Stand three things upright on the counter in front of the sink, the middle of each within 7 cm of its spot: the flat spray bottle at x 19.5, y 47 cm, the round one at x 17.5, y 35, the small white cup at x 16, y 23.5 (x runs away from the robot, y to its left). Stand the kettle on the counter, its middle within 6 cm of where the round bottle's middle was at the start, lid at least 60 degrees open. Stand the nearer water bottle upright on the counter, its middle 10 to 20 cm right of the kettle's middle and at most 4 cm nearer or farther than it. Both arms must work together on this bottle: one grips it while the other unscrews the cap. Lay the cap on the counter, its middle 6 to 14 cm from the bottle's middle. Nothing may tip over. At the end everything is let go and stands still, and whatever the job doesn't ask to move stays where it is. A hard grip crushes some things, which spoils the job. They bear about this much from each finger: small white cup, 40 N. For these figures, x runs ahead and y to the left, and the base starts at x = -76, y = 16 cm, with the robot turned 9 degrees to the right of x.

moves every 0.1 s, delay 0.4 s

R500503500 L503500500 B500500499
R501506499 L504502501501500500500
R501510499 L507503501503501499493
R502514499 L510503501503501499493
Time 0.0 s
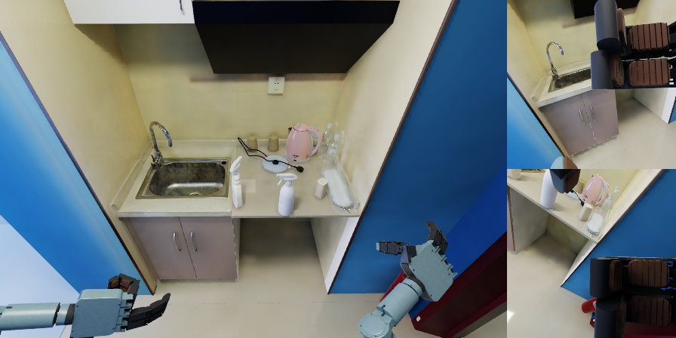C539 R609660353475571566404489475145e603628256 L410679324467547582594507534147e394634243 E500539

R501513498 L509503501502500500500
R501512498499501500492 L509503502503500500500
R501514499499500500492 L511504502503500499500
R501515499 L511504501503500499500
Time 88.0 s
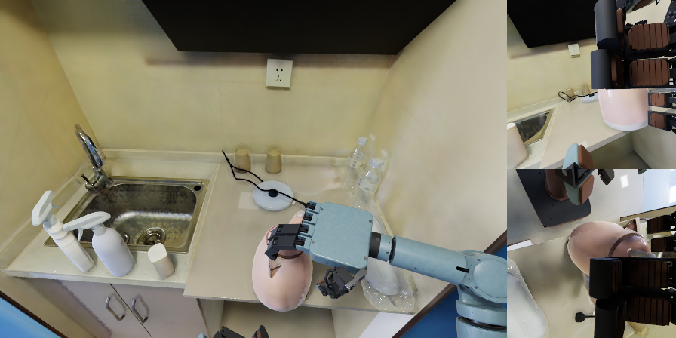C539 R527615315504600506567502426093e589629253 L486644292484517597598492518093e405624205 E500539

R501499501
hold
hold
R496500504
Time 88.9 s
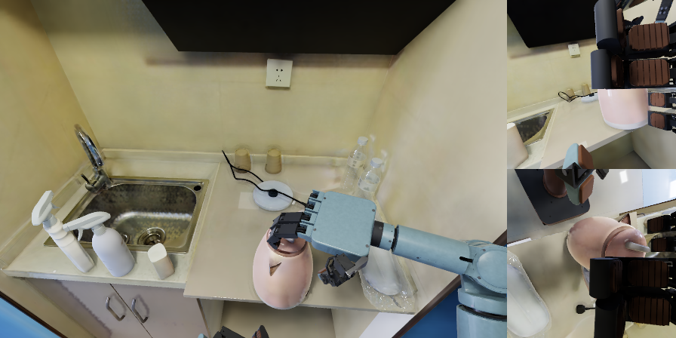C539 R527612319505600506565502424093e588627257 L486644292484517597598492518093e405624205 E500539

R491503509500498497500
R494502506
R495504504500500498500
R492508506500500496500
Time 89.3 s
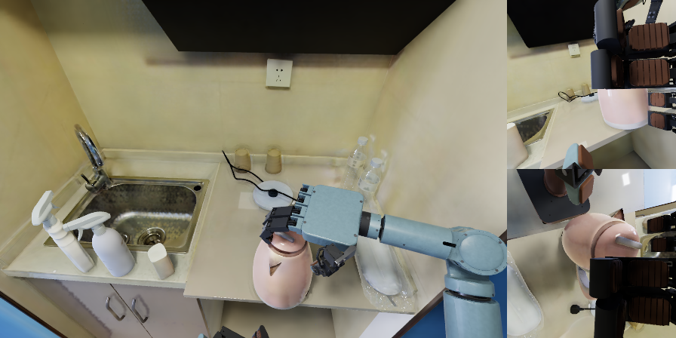C539 R524612322507600506567500426093e586626262 L486644292484517597598492518093e405624205 E500539

R494506504499499496500
R494505504499499496500
R492508507500500496500
R494506505
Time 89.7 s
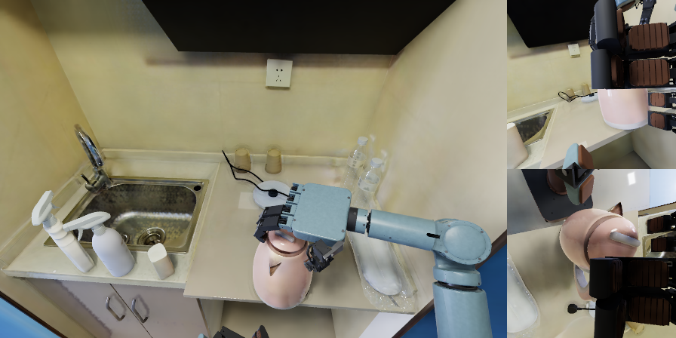C539 R521614325511599506568497427093e585624265 L486644292484517597598492518093e405624205 E500539

R495505504500500497500
R493507505499500495500
R493504508
R495500511
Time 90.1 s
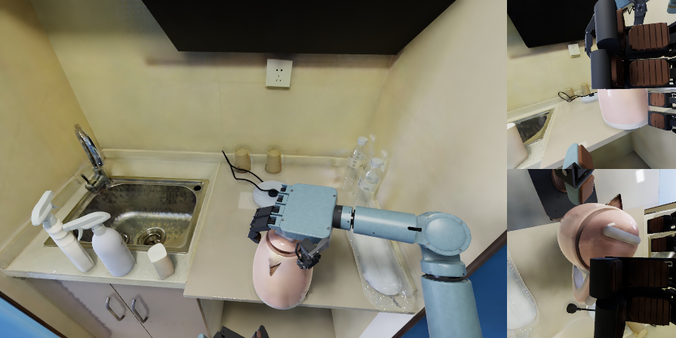C539 R518617327516599505569493428093e583623268 L486644292484517597598492518093e405624205 E500539

R497500507
R499499503
R500499504
R501496503
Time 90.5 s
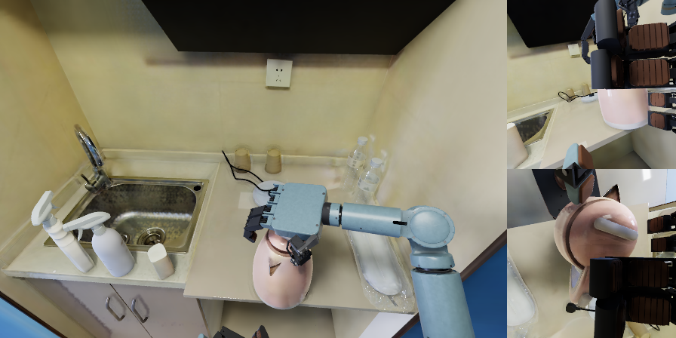C539 R515618330520598505568489428094e582621270 L486644292484517597598492518093e405624205 E500539

R501494501
R503491503500503502500
R504489505500507503500
R503493504500505502500
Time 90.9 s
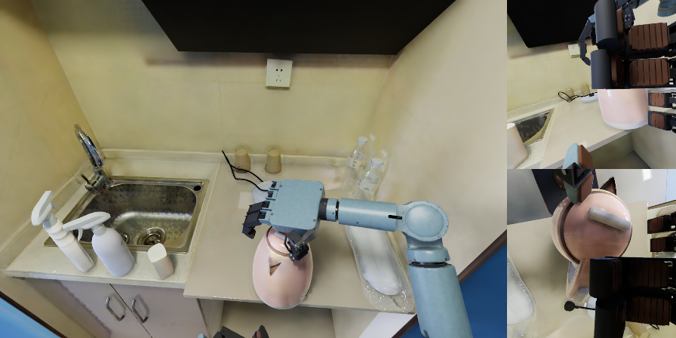C539 R515617332520598505568489428094e581620272 L486644292484517597598492518093e405624205 E500539

R503494504500505503500
R505491506500509504500
R504494505500506502500
R504495505500506502500
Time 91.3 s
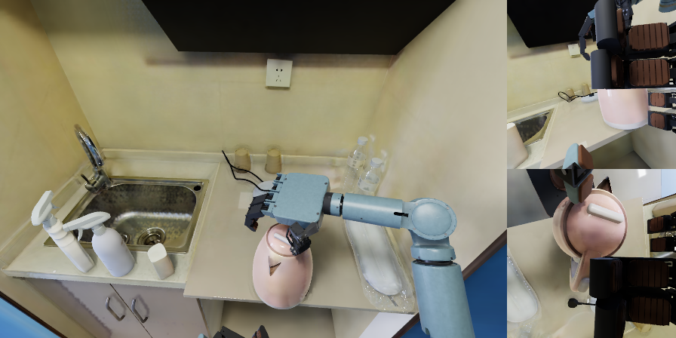C539 R517613333517598503563491423094e581620272 L486644292484517597598492518093e405624205 E500539

R506493508500509504500
R505495506500506503500
R505496505500506503500
R506494508501508504500
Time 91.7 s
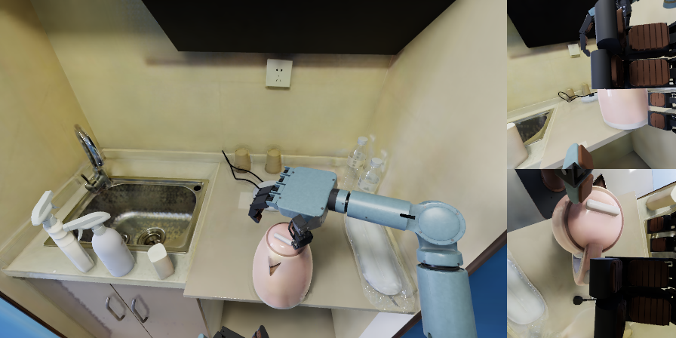C539 R518611336514599501555493417094e580620270 L486644292484517597598492518093e405624205 E500539

R505496506500506503500
R505496507500506503500
R507495509501508503500
R505497506500506502500
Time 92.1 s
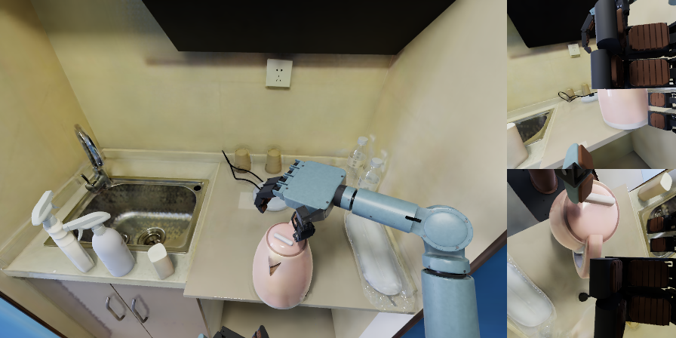C539 R521608339508600500546497411094e579621268 L486644292484517597598492518093e405624205 E500539

R505498505500506503500
R506497507501507504500
R504499504501504502500
R500495500
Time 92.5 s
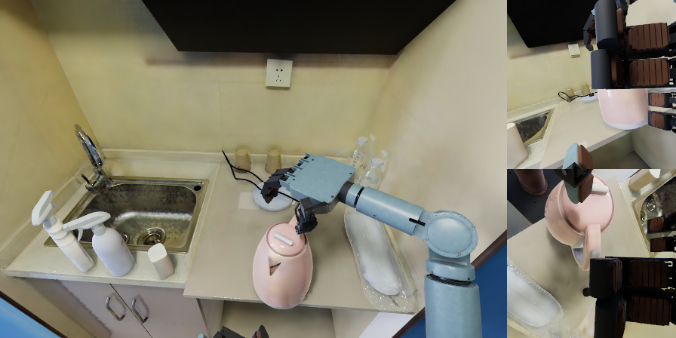C539 R523606342504600500538498407094e578622266 L486644292484517597598492518093e405624205 E500539

R498490498
R498487497
R498486497
R499489497
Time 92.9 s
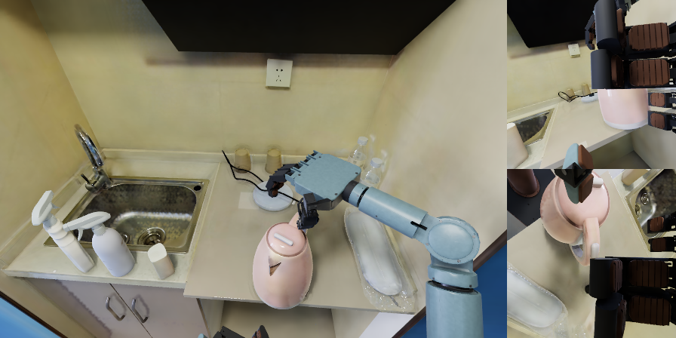C539 R524604344500600501531501405094e577622264 L486644292484517597598492518093e405624205 E500539

R499489497
R498487497
R498486497
R499492499
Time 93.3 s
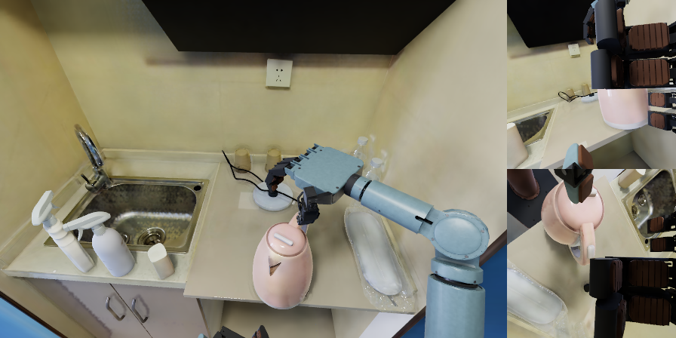C539 R524599342500600501531501405094e575620267 L486644292484517597598492518093e405624205 E500539

R499497500
hold
hold
hold
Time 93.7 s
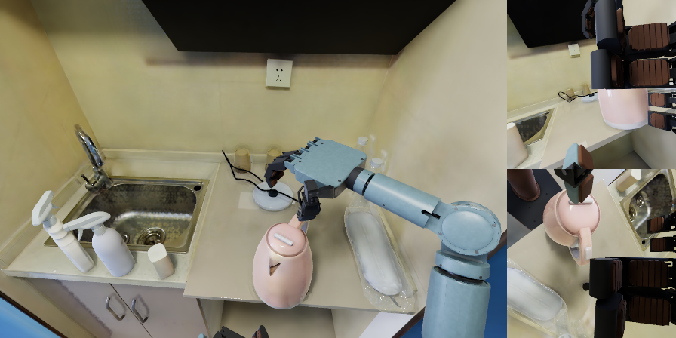C539 R523594341500600501531501405094e574618269 L486644292484517597598492518093e405624205 E500539

R501504495500498500500
R502507490500496499500
R503508489500495499500
R503508490501495499500
R503508489501495499500
R503508488500495500500
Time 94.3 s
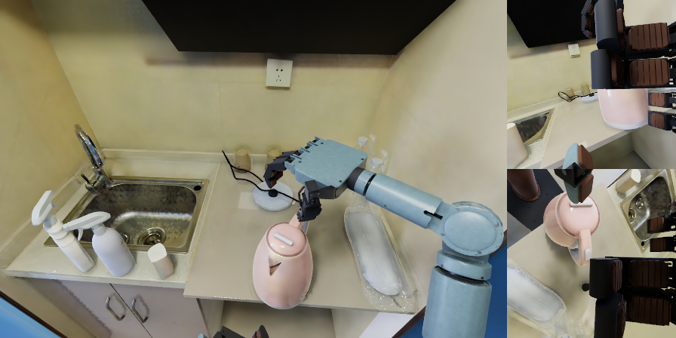C539 R523596339501600501535501406094e575619269 L486644292484517597598492518093e405624205 E500539

R503509489500495499500
R503509490501495499500
R503508490501495500500
R503508489500495499500
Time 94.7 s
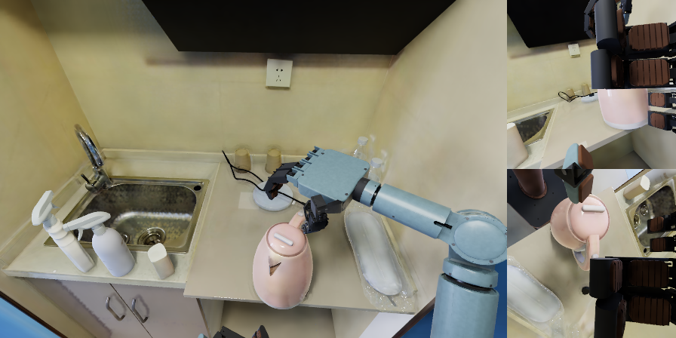C539 R524598334501600502542502409094e578621267 L486644292484517597598492518093e405624205 E500539

R502508489500495499500
R502508488501495499500
R503508489500495499500
R503509489500495499500
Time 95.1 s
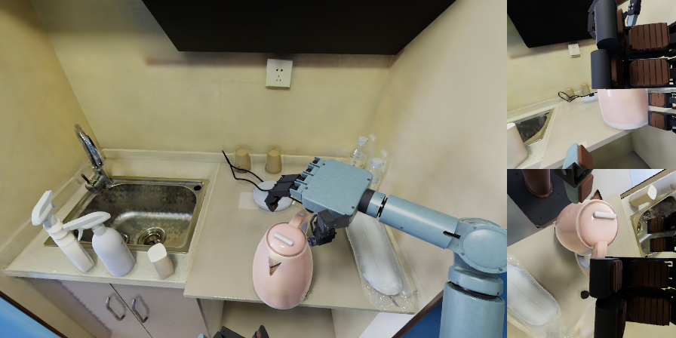C539 R525602330503600504549502413094e581623264 L486644292484517597598492518093e405624205 E500539

R502508489501495500500
R502508489500495500500
R502509489500495499500
R501507492500497499500
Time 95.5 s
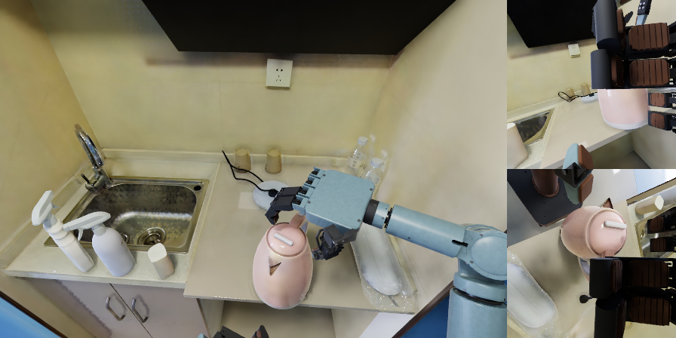C539 R526605325504600505556502417094e584625262 L486644292484517597598492518093e405624205 E500539

R499507491500498500500
R497508489501498500500
R497508489500498499500
R496507491
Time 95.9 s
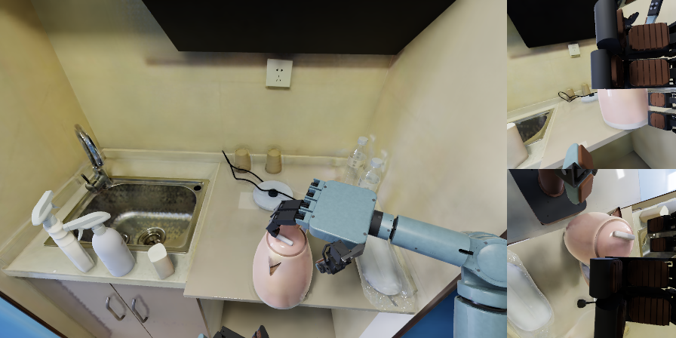C539 R527608321504600506561502421094e586627259 L486644292484517597598492518093e405624205 E500539

R496506493
R495507492
R494509491
R496507493
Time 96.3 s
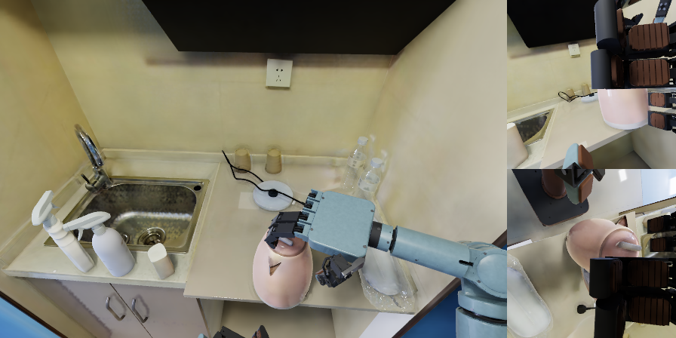C539 R526612316505600506563502423094e586628254 L486644292484517597598492518093e405624205 E500539

R497509496
R497513497
R499509497
R501508500
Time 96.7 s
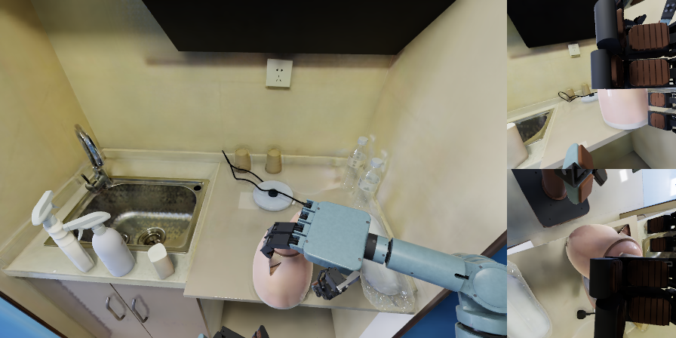C539 R524614313505600506563502423094e586629249 L486644292484517597598492518093e405624205 E500539

R503509504
R505505507
R506500508
R504499506
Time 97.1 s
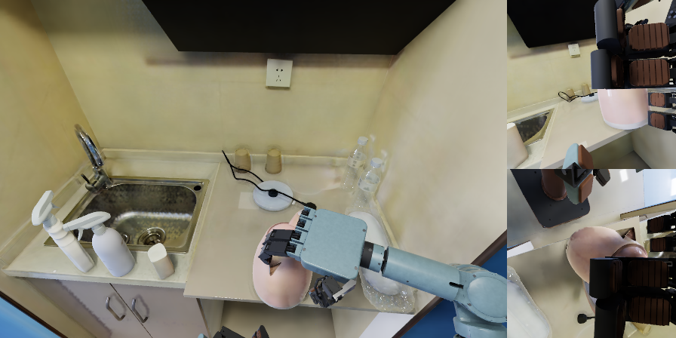C539 R524618312505600507563502423094e586630246 L486644292484517597598492518093e405624205 E500539

R503498505
R503497505
R503498505
R503496505
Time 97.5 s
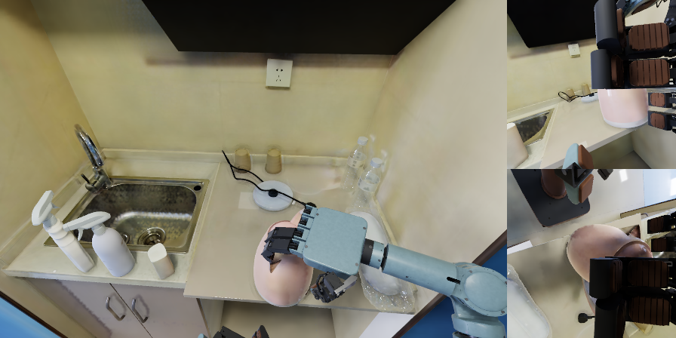C539 R525619315505600507563502423094e588630247 L486644292484517597598492518093e405624205 E500539

R504493506
R504492506
R504491507
R504491507
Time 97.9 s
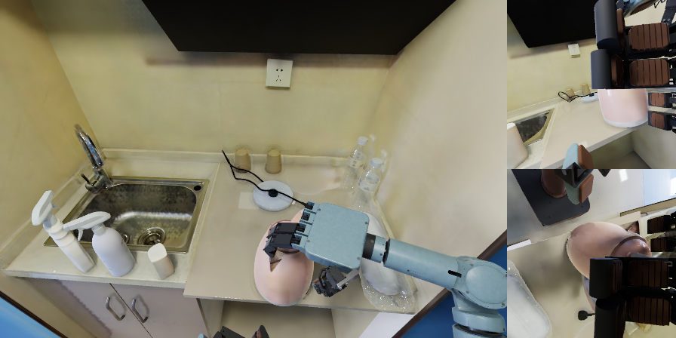C539 R526617317505600507563502423094e588629250 L486644292484517597598492518093e405624205 E500539

R505491507
R503495504
R501498501
hold
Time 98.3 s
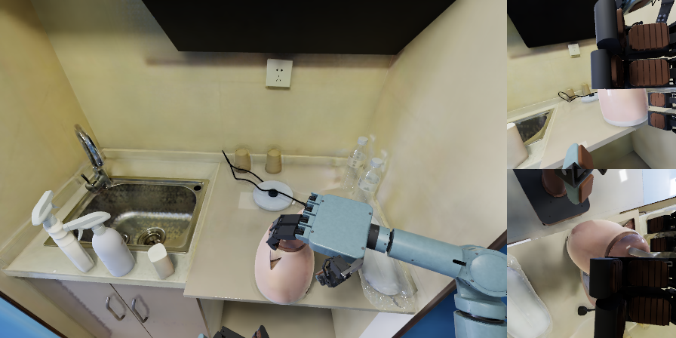C539 R528614319505600506563502423094e589628255 L486644292484517597598492518093e405624205 E500539

hold
R496500504
R492499508500501500500
R491499509500502499500
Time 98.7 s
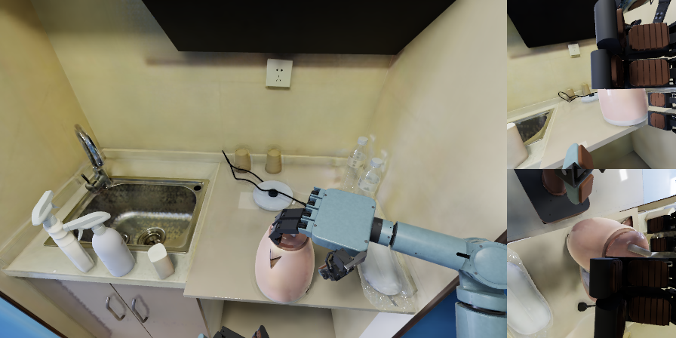C539 R529612321505600507563502423094e588627258 L486644292484517597598492518093e405624205 E500539

R490499510500502499500
R492498508
R492500507499501498500
R491503508499502497500
R494502506
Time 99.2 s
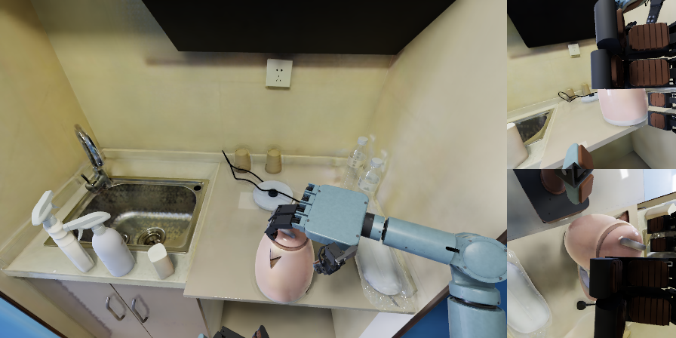C539 R526612324506600507561501421094e586626259 L486644292484517597598492518093e405624205 E500539

R495504504500500498500
R495507505499500496500
R495507504499500497500
R495506504500500497500
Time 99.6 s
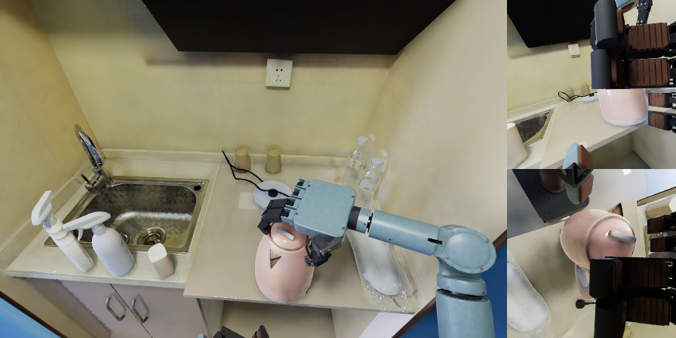C539 R523613327509599505560499420094e584625262 L486644292484517597598492518093e405624205 E500539

R495506504499500497500
R496505503499499497500
R497504503
R498502502
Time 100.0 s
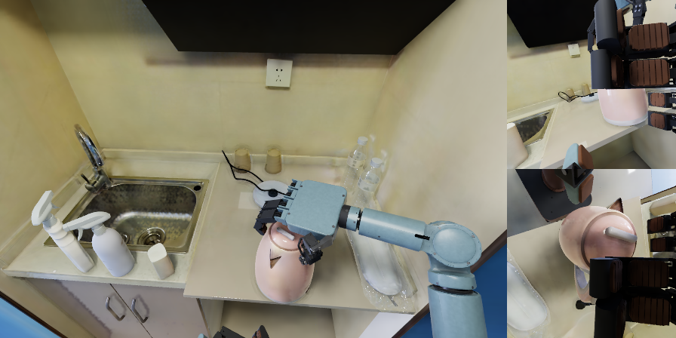C539 R520616329514599504560495420094e583624264 L486644292484517597598492518094e405624205 E500539

R498503501500500498500
R497504502
R497503503499500498500
R498503502
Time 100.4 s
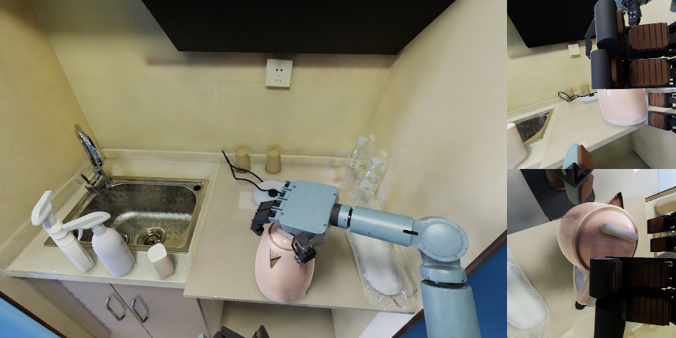C539 R519617330517599503560493420094e582623265 L486644292484517597598492518094e405624205 E500539

R498502502
R499502502
R499501503
R499500503
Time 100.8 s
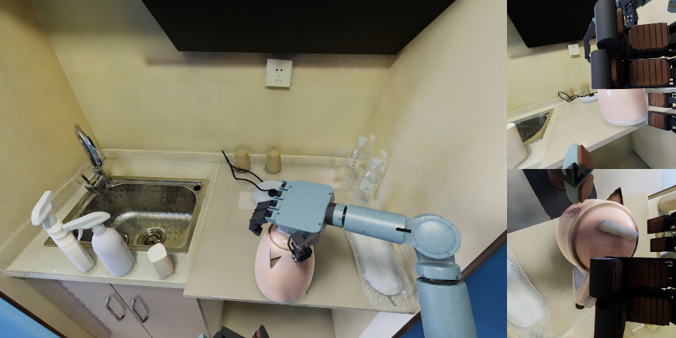C539 R518619332520598503560490420094e581623266 L486644292484517597598492518094e405624205 E500539

R499500503
R499500502
R499500502
R500500502
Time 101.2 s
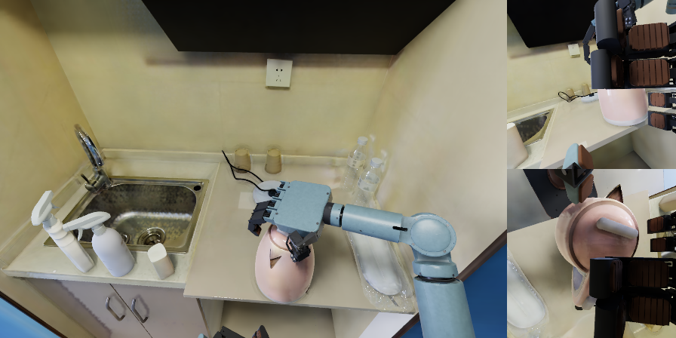C539 R518619332520598502560490420094e581623267 L486644292484517597598492518094e405624205 E500539

R500500502
R499500502
R499500502
R500500502
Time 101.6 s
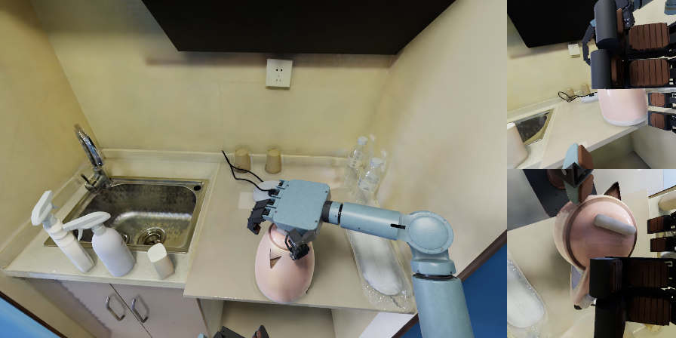C539 R517619333520598503560490420094e581622267 L486644292484517597598492518094e405624205 E500539

R500500503
R499500503
R499500502
hold
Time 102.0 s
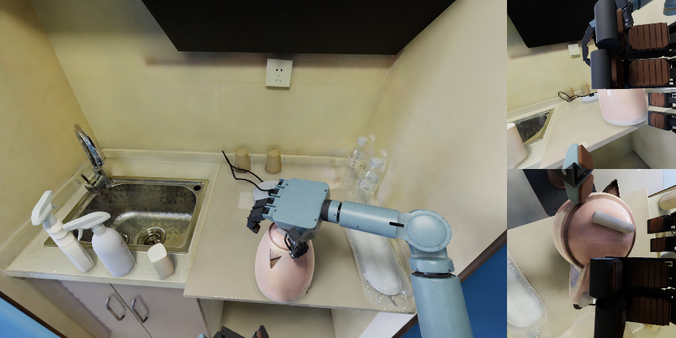C539 R517619334520598503560490420094e580622268 L486644292484517597598492518094e405624205 E500539

hold
hold
hold
hold
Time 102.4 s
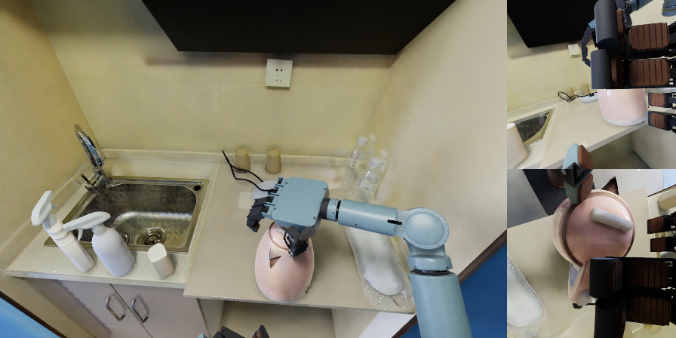C539 R517619335520598502560490420094e581622268 L486644292484517597598492518094e405624205 E500539

R501498496502500503495
R501497491504499507495
R501498487504499510493
R501498486504499511494
R501499489504499508500
R500501490504500510494
R500503488505499514493
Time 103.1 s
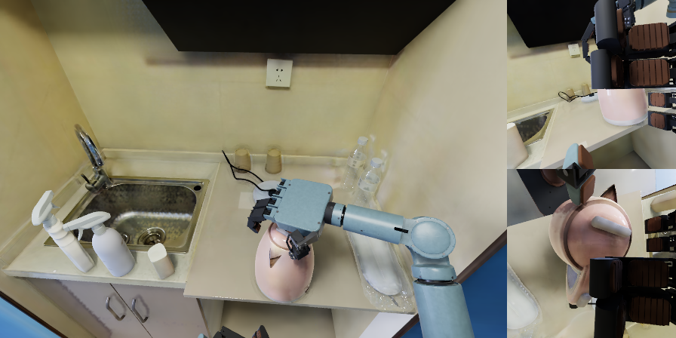C539 R517618332511599508561500421082e582624262 L486644292484517597598492518094e405624205 E500539

R499507487505498514492
R498509488505499514495
R498509488505499515493
R498509488505498516494
